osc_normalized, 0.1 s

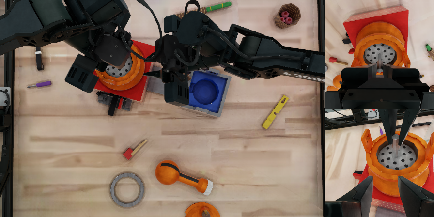R 116 39 165, -8 83 -55, 99 -1 -16, 28. L 137 120 160, -15 -30 -94, 89 -45 0, 11. Camera -4 4 865, 4 1 -100, -1 -100 -1

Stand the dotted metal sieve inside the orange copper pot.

[0.000, 0.000, 0.000, 0.000, 0.000, 0.000, 0.31, 0.001, 0.000, -0.055, 0.000, 0.000, 0.000, 0.82]
